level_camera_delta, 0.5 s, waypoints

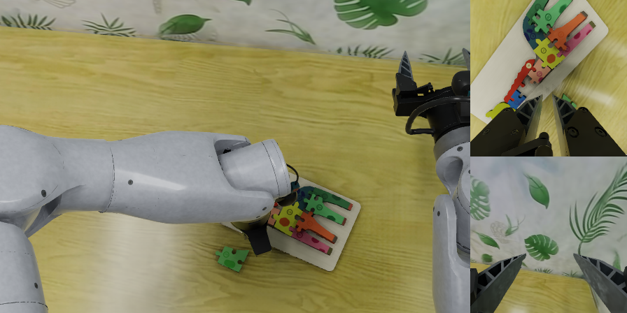R 276 781 427, -3 29 96, 100 -3 3, 78. L 17 1038 252, 1 100 1, 31 0 -95, 16. Camera 1084, 0 94 34, 100 0 0

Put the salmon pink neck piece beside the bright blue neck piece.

L510505529501568501499
